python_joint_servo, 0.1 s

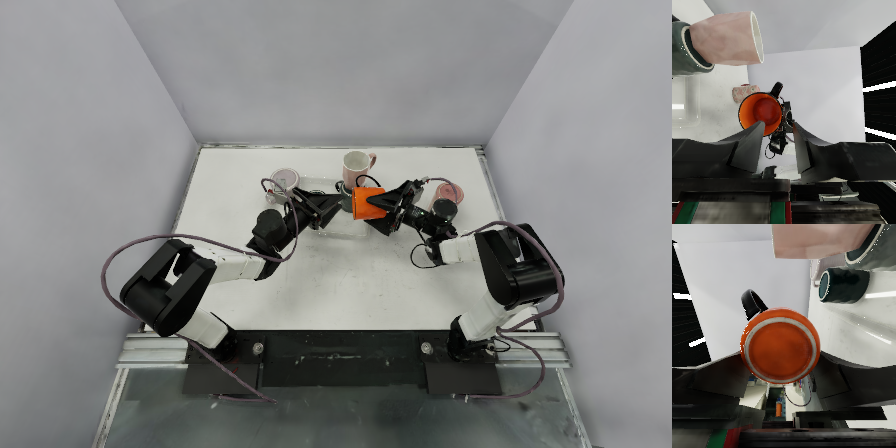R joints 12 98 31 67 -48 90, 331 -81 196, 50 86 1, 1 0 -100, 82. L joints -34 91 31 63 8 -86, 330 14 234, 74 -67 7, -11 -2 99, 44. Camera -112 12 858, 51 0 -86, 0 -100 0
right.servo_j([0.202, 1.711, 0.538, 1.170, -0.831, 1.573])
right.gripper.move(0.082)
left.servo_j([-0.594, 1.583, 0.545, 1.107, 0.148, -1.500])
left.gripper.move(0.044)

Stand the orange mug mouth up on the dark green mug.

right.servo_j([0.199, 1.706, 0.540, 1.162, -0.829, 1.568])
right.gripper.move(0.064)
left.servo_j([-0.596, 1.588, 0.556, 1.105, 0.147, -1.496])
left.gripper.move(0.046)
